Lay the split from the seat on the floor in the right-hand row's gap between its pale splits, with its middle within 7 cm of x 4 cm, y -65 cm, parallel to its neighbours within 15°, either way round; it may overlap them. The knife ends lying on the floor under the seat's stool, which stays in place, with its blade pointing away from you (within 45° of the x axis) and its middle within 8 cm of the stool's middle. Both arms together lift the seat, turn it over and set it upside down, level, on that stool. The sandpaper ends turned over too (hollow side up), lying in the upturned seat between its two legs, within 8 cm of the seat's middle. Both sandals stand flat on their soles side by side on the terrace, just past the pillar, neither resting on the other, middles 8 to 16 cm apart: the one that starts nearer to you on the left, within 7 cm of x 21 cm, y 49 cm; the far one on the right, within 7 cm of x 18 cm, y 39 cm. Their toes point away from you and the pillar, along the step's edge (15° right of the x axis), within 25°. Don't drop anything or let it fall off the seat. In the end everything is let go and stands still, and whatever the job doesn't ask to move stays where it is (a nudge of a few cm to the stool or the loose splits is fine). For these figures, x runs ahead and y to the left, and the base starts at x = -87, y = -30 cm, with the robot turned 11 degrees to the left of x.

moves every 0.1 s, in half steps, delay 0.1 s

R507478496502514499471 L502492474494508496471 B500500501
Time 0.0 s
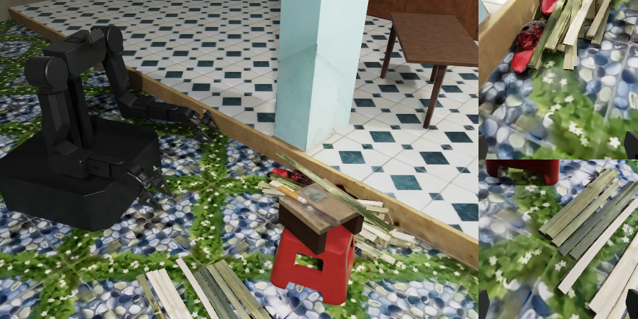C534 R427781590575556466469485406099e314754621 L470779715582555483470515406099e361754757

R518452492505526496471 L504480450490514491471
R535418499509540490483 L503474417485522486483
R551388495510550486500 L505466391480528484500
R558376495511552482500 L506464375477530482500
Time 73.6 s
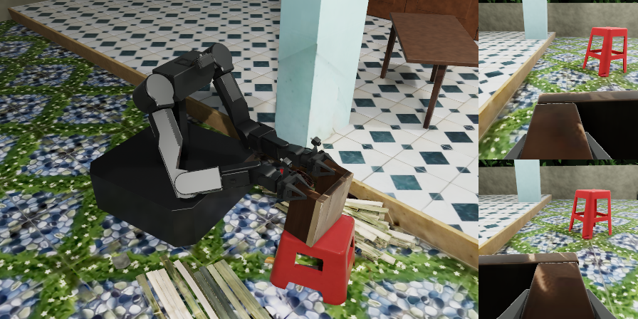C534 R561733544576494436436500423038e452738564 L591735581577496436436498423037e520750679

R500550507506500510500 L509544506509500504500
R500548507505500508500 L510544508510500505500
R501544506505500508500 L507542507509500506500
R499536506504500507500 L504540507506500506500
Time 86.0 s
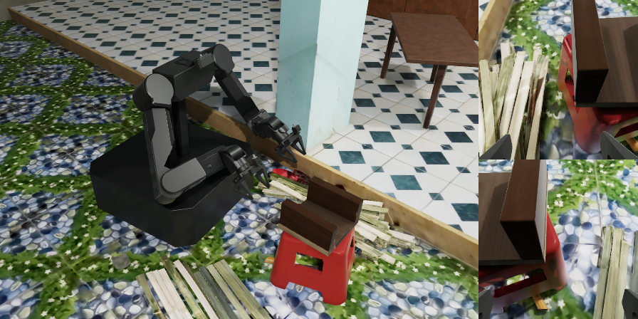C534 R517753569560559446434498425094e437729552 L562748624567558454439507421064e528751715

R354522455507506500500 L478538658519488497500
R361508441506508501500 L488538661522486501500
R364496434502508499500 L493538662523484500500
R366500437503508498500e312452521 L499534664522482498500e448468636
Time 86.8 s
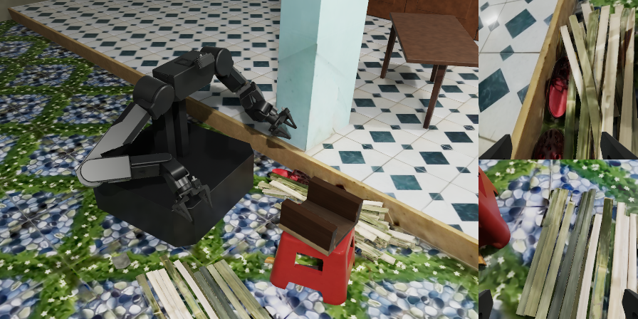C534 R460764548554564446429501430094e369713558 L561754686581556483457538418064e517734767

R365524465499510503500 L457564657530490507500
R358542473501514509500 L446572654532492510500
R364556498503514508500 L435578649535494514500
R367564517501516506500 L433580648536496515500e464418556
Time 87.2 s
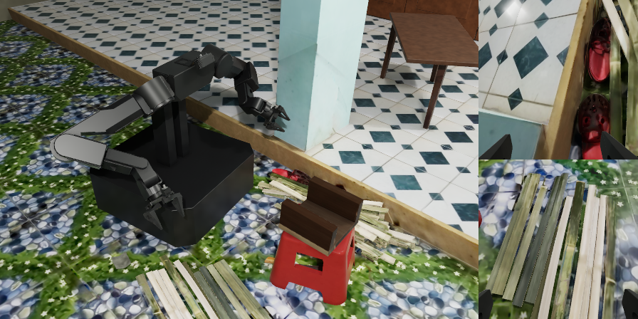C534 R438769545552565445427501432094e352697566 L555761710582557494460550423064e511718783

R366574532504518507500 L432584651535496514500e468430543
R370572534504516507500 L431586661538492512500
R374572532504514507500 L433588660541494512500
R370576534503514508500 L429590658539496513500
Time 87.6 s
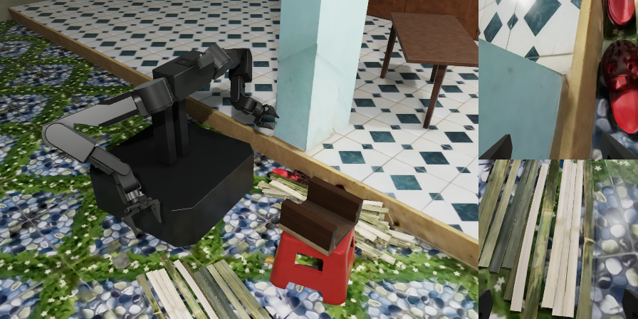C534 R411784554546568443421502439094e340695582 L543773736580559505458563435064e506705791

R376586540503514508500e471520570 L418602652539494513500
R381600551505514508500 L413610647539494513500
R395610559505514508500 L409622633536492513500
R411616558504512507500 L394634628534490517500
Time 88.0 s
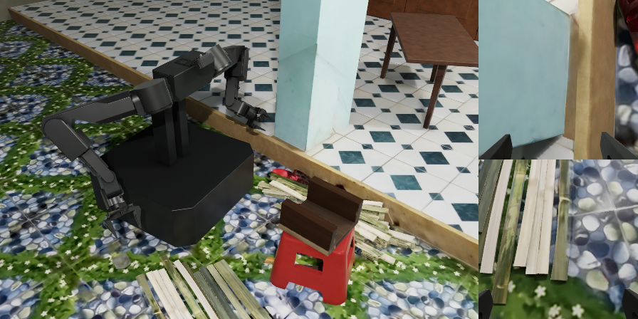C534 R388801564539571441417500445094e335700595 L533790757578560516455573448064e500707792

R440614554501510502500 L397630614530492514500e400570502
R442614555500508504500 L403624608529490512500e401570493
R453600549502508503500 L414602596527490509500
R461586539500506504500 L429584587525492506500
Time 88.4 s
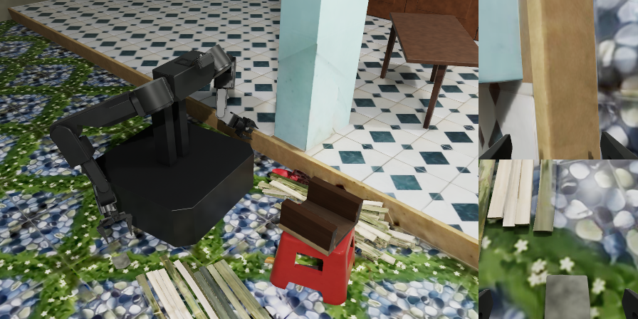C534 R378819574536571440414500448094e336711603 L519810769574563524450575457064e487718792

R474562523 L445560567519496504500
R485548517501504502500 L445550558516494507500
R497524507 L453530546511494507500
R506512499 L462518538509492506500
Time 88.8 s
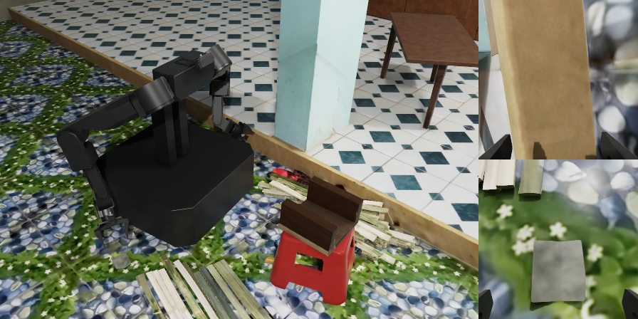C534 R371830580534572440413499450094e338719608 L515819776574561528450578463064e481725789

R516504495 L465510531508492505500
R516504495 L466508528506492506500
R516504495 L466510528506494506500
R516504495 L466508528506494506500
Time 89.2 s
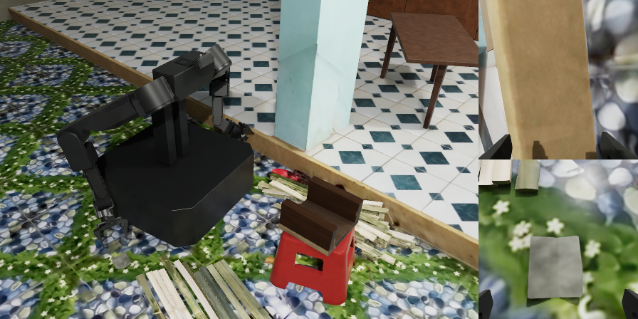C534 R371830580533573440413499450094e338719608 L514820777574561529450578463064e481725789

R514504496 L470506524505496504500
R507502500 L474504519505496504500
L483502515
L496500505
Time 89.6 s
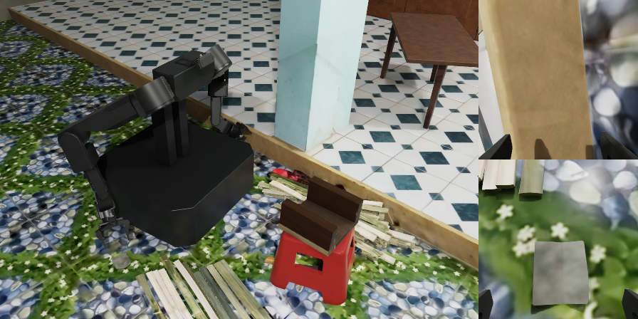C534 R373830579534572440413500450094e338720608 L511821779572562532449578464064e479726789

hold
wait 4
R505530485500498500500
R511560472500496500500
R512576459
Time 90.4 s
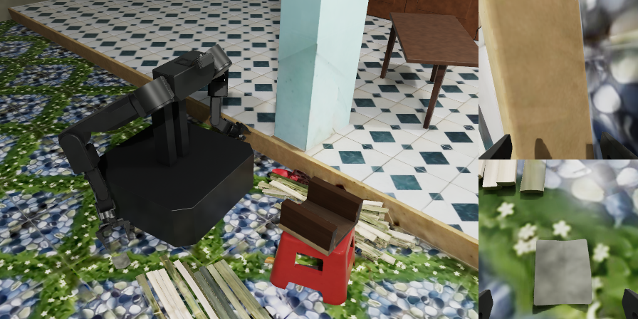C534 R374834578535572440414501450094e340723607 L510821780572562533449578464064e479726789

R504572462
R492560476500500507500
R489552483500500507500
R492528491
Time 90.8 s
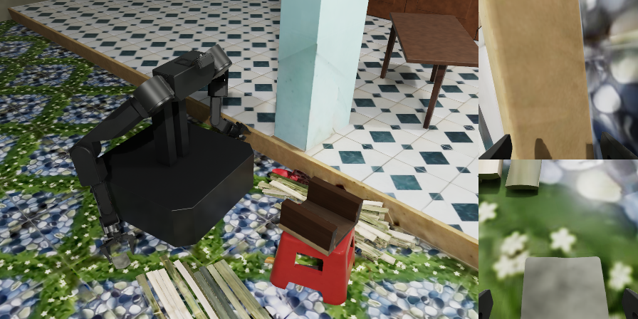C534 R377846572535572440414500449094e348734604 L510821780572562533449578464064e479726789

R490512495
R488502500
R488502500
R491500501
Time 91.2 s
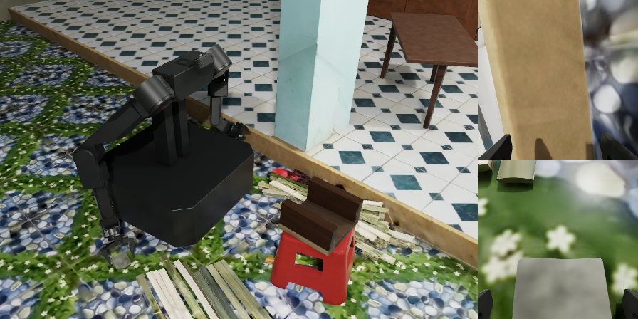C534 R377849571535572440414499450094e350737604 L510821780572562533449578464064e479726789

R492500503
R494500501
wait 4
R499500498500500500495
R499500498500500500495
R499500498500500500492
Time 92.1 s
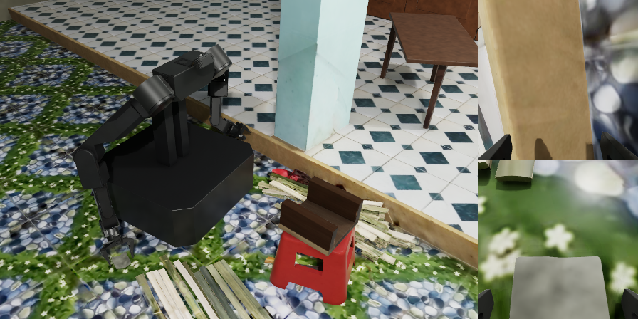C534 R377849571535572440414499449091e350737604 L510821780572562533449578464064e479726789

R500500500500500500492
R500500500500500500492
R500500500500500500492
R500500500500500500492
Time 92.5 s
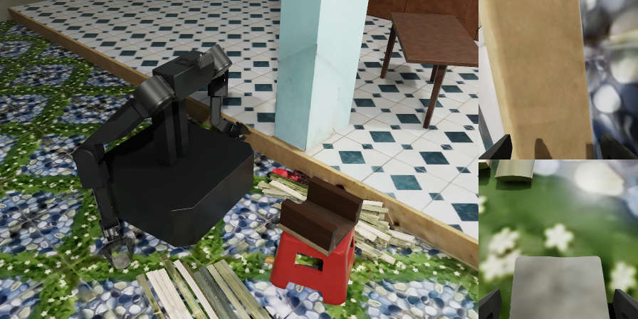C534 R377849571535572440414499449077e350737604 L510821780572562533449578464064e479726789

R500500500500500500492
R500500500500500500492
R500500500500500500492
R500500500500500500492
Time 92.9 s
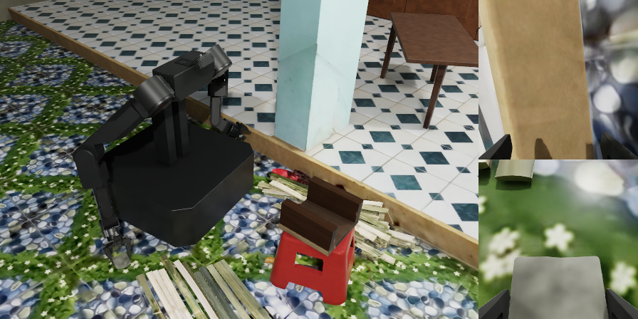C534 R377849571535572440414499449066e350737604 L510821780572562533449578464064e479726789

R500500500500500500492
R500500500500500500495
R500500500500500500495
R500468493500500500506
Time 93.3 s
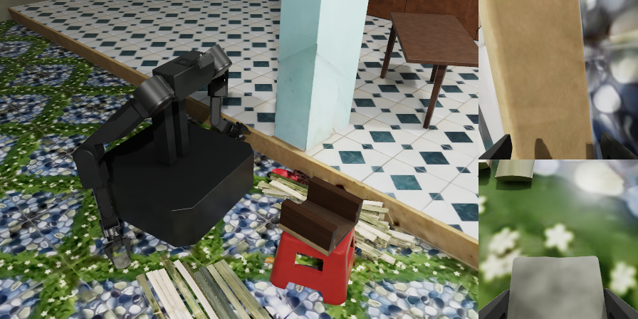C534 R377849571535572440414499449065e349734604 L510821780572562533449578464064e479726789

R499436484
R507386470
R516358450
R562350445496492490500
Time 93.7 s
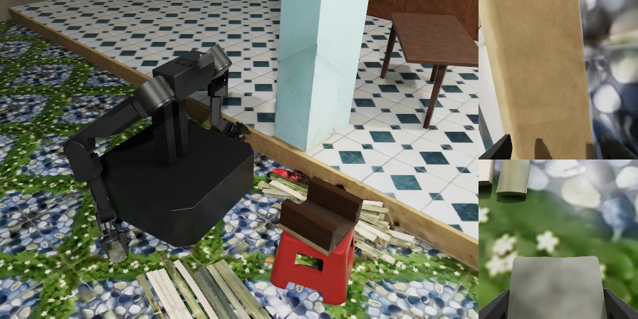C534 R373836570532574441414497450065e343725602 L510821780572562533449578464064e479726789

R593360449497488492500
R625376455498486489500
R645386456497484488500
R647398460498484489500
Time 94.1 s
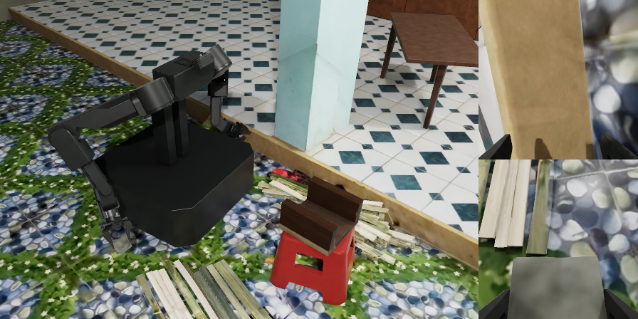C534 R390810560536574443418496443065e338707591 L510821780572562533449578464064e479726789

R645402463499484491500
R644402462499484491500
R650400460499482491500
R655398457496482490500
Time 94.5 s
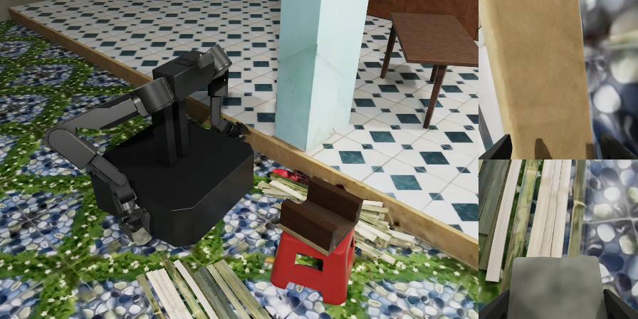C534 R409796555540575447422497437065e342702581 L510821780572562533449578464064e479726789

R654398460495482489500
R655410480496484490500
R658420495497486492500
R664438527499486491500
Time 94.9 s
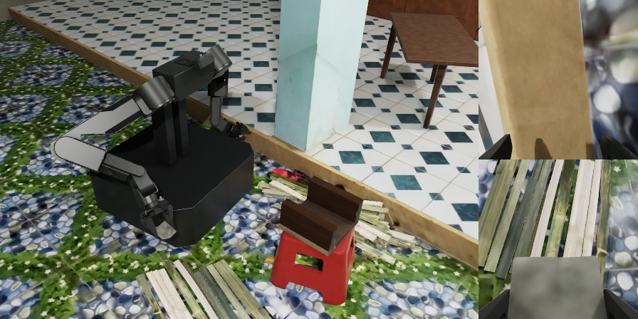C534 R436780548544574450427497431065e353705567 L510821780572562533449578464064e479726789

R659450542499488491500
R656470565504490491500
R652484577505494492500
R651490582506494494500
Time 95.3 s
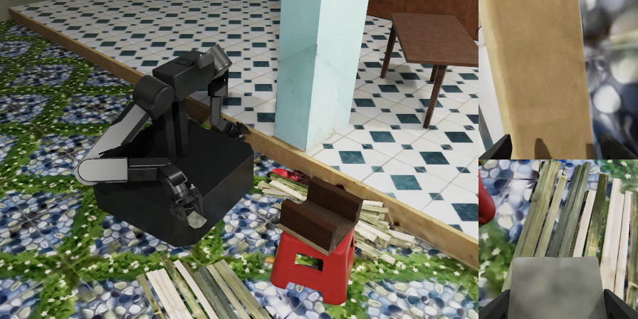C534 R464772554548572450431496428065e375722558 L510821780572562533449578464064e479726789

R649490576504492495500
R643494566502494496500
R644496563
R644496563500496500500
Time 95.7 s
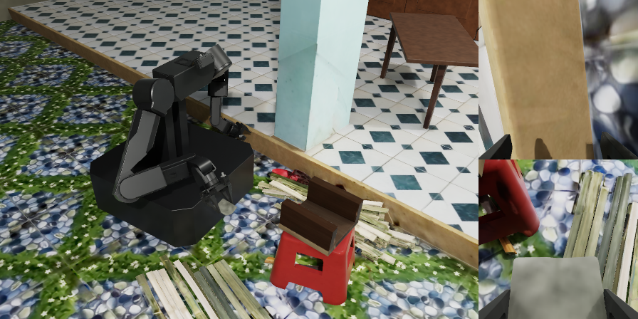C534 R495770570551572454433500426065e411739558 L510821780572562533449578464064e479726789

R645494562
R644492556497498499500e643528554
R644492556e631526566
R637500541502500499500
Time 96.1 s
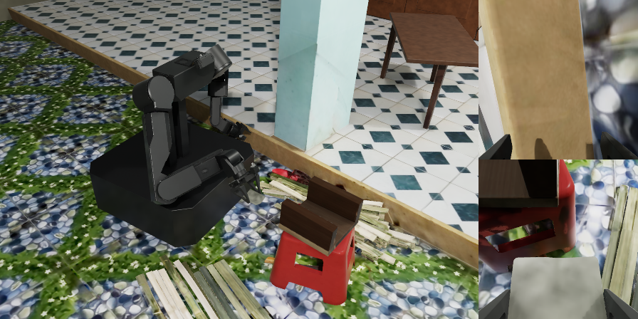C534 R519769582552572455436499423065e437744564 L510821780572562533449578464064e479726789

R635496519
R618496485
R607504471
R594512455
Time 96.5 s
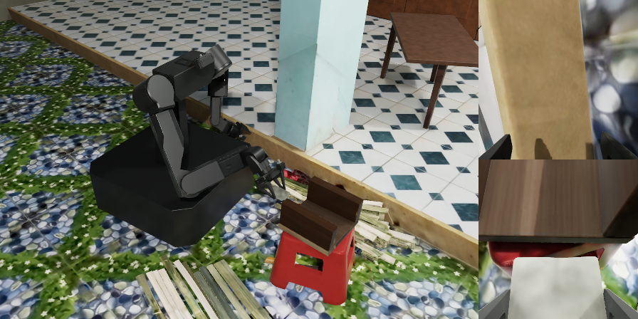C534 R543769588554572457438500422065e456746575 L510821780572562533449578464064e479726789

R589516442
R579516434
R573514435
R557514448
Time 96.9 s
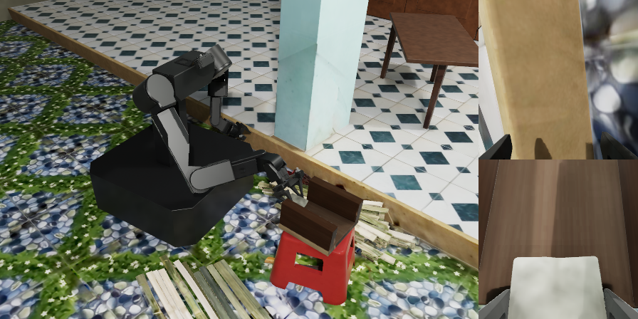C534 R559773579554572456437499422065e464744579 L510821780572562533449578464064e479726789

R544512461
R535514469
R532514473
R528516477
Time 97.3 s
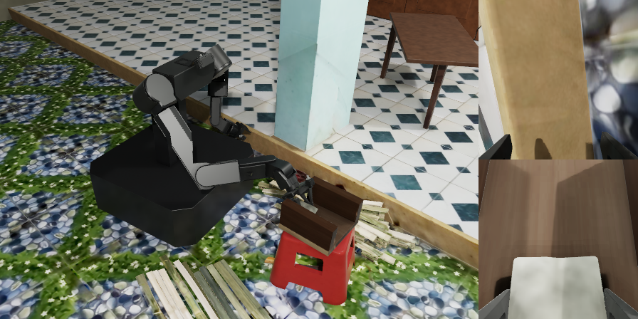C534 R568778572553572455437499423065e470741581 L510821780572562533449578464064e479726789

R523518481
R514510489
R507500493
R504500495
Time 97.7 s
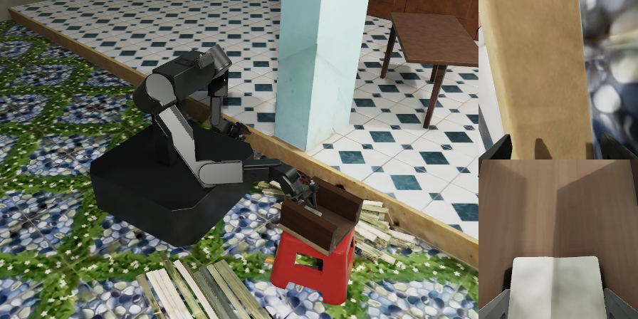C534 R570780570553572455436499423065e472740583 L510821780572562533449578464064e479726789

R504498495
R502500496
hold
hold
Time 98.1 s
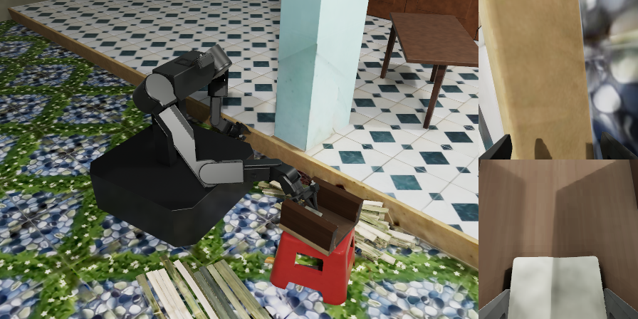C534 R571780569553572455436499423065e472740583 L510821780572562533449578464064e479726789

hold
R500500500500498500518 L500502500500500500470
R500498500500498500518 L500502500500500500470
R499498498500500500513 L500500500500500500482
hold
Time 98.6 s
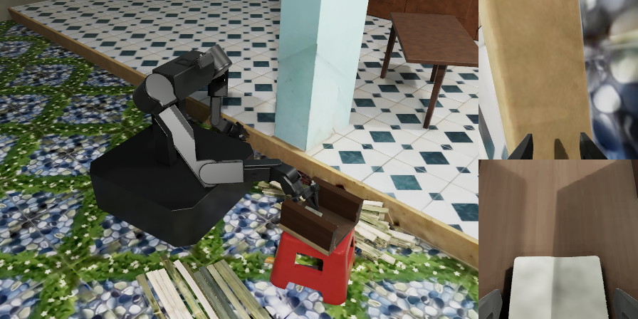C534 R571780569553572456436499423082e472740583 L510821780572562533449578464031e479726789

hold
hold
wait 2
R482478513
R465460527
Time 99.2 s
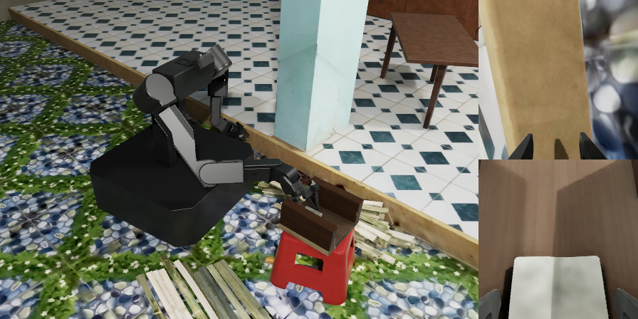C534 R570779570551574456435500424082e471740582 L510821780572562533449578464033e479726789

R448438542497496495500
R429440556497494495500
R417444559495492492500
R414442554493494488500
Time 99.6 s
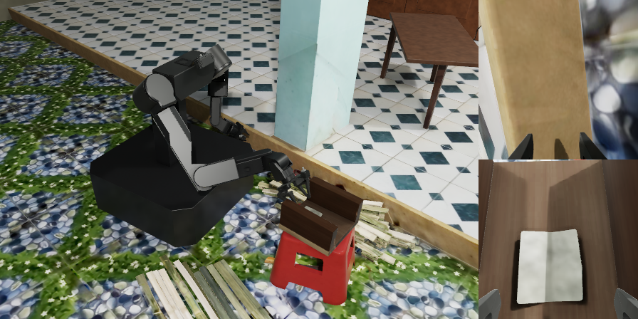C534 R558765577553570453434499424082e465741576 L510821780572562533449578464033e479726789

R409448550489494486500
R408452553488492484500
R414466547493492488500
R426474540495492492500
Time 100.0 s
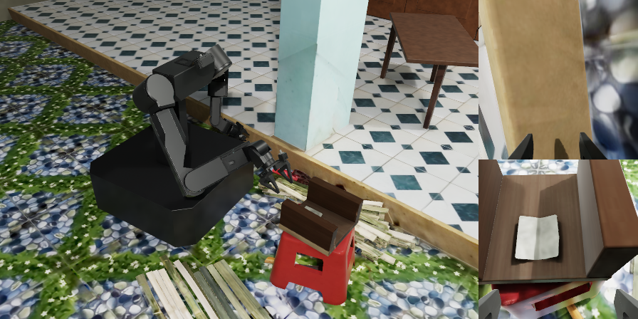C534 R543755583559561448434499425082e458741571 L510821780572562533449578464033e479726789

R447482529496496493500
R460492523497496495500e459540521
R476504515e465542524
R482516509508502502500
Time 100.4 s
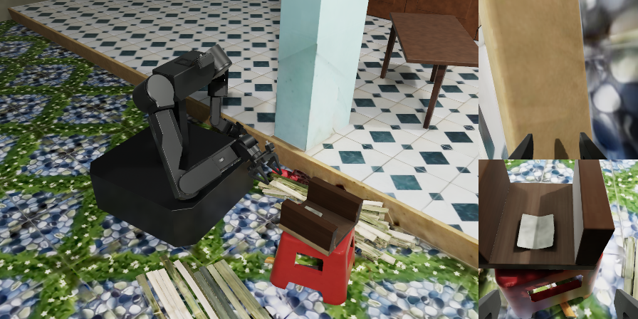C534 R532751586563556446436498423082e452743570 L510821780572562533449578464033e479726789

R499502510
R504496510
R503496508
R503496508
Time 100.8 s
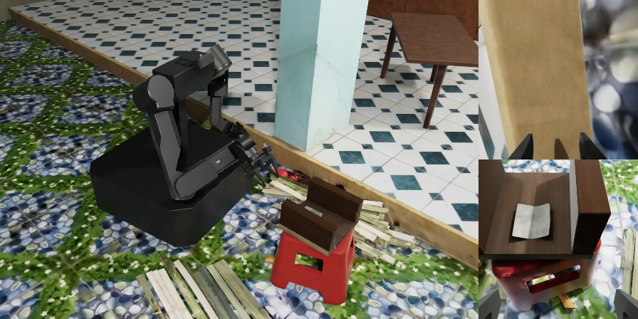C534 R532752587562557447436498423082e450746571 L510821780572562533449578464033e479726789

R501496506
R502498503
hold
hold
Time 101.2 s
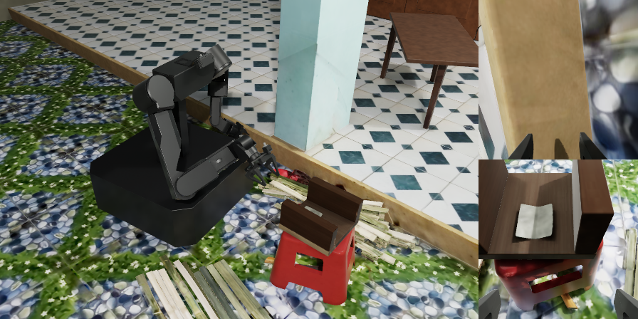C534 R532752588563557447436499423082e450746571 L510821780572562533449578464033e479726789

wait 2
B497500494
B494499489
B491499484
B488499481
B486499480
B485500480
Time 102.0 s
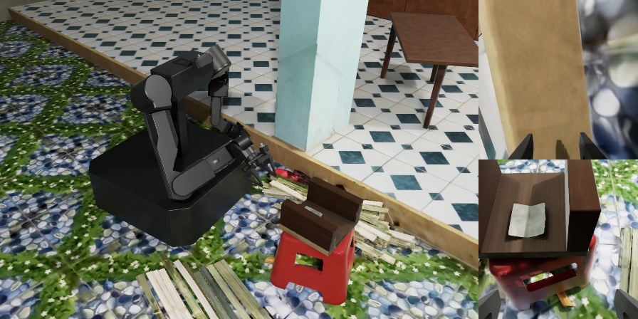C534 R528751586562557446434499424082e446746572 L511821778572562531448578466033e480726788

B485500480
B485500481
B485499481
B485499481
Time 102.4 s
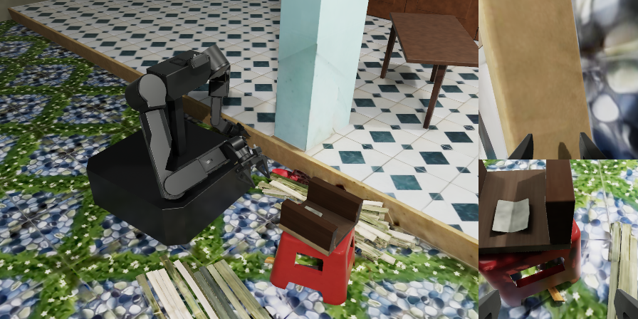C534 R522751583560557443432499427082e439746572 L512821776574562528447578468033e481726787

B491501481
B497503480
B503505480
B507506480
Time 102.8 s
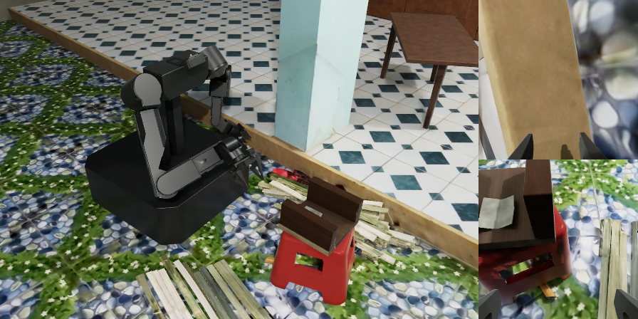C534 R516751581558557441429499430082e433746573 L513821774575562525446578470033e483726786

B509506480
B510506480
B510507480
B510507480
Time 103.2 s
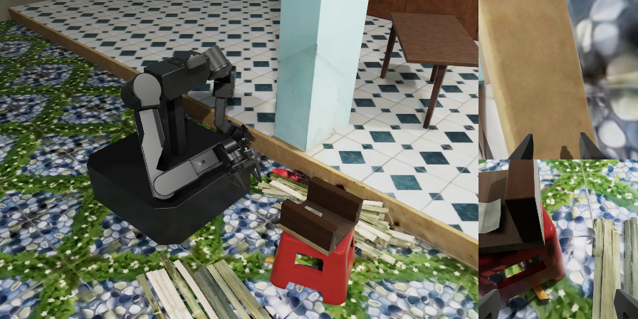C534 R514751577555557439426499433082e430746572 L519821770575562523445578472033e489726783

B510507480
B510507480
B510507480
B510507480
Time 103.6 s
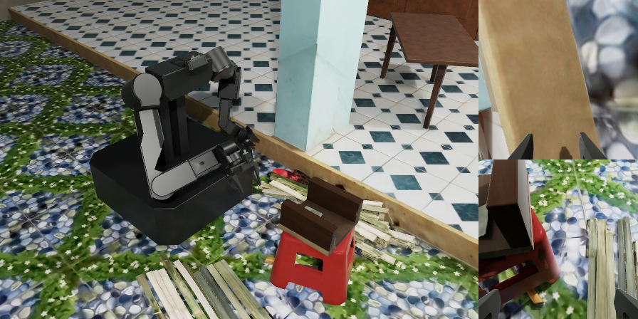C534 R512751572552557437423499436082e428746571 L525821765576562519443578474033e496726780

B510507480
B510506480
B510506480
B510506480
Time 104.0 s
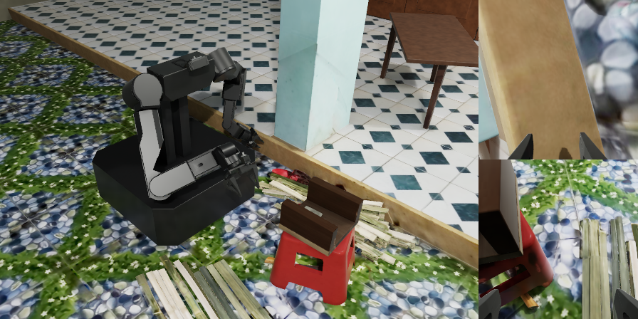C534 R510751569550557435421499439082e427746570 L530821761577562517443578476033e502726776

B510507480
B510507480
B510507480
B509507480
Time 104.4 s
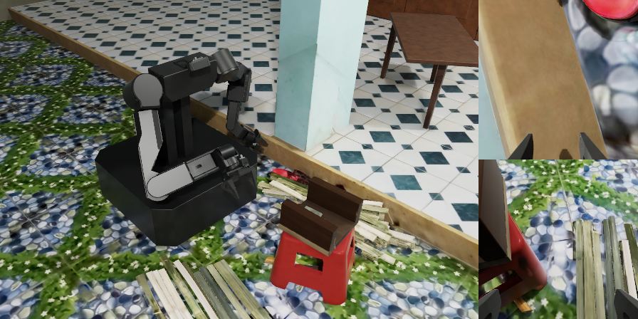C534 R508751564547557433419499442082e425746570 L537821755578562513442578479033e509726772

B509507480
B509507480
B510507480
B510507480
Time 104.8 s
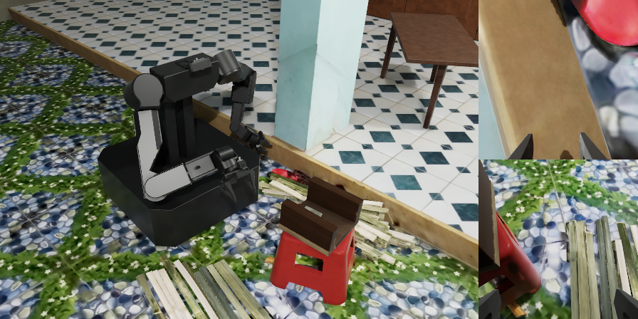C534 R506751560545557431416499445082e423746569 L542821750578562510441578481033e515726768

B510507480
B510506480
B510506480
B510506480
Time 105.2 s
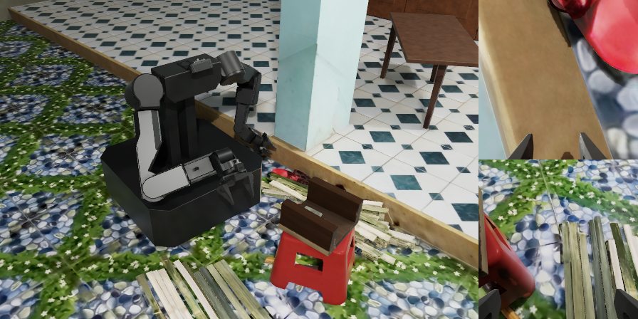C534 R504751557542557429414499448082e421746568 L546821745578562507440578483033e520726764

B510506480
B510506480
B510506480
B510506480
